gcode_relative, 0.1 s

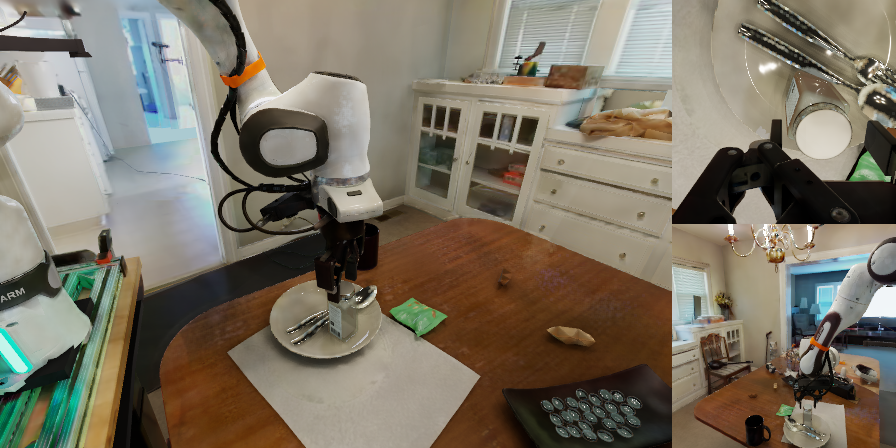R 473 -95 118, 0 0 -100, 77 64 0, 65. Camera 285 -527 485, 34 82 -46, 92 -39 -2

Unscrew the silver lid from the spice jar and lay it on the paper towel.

G91 G1 X0.0 Y0.0 Z0.0 A0.0 B0.0 C0.0 S61.6
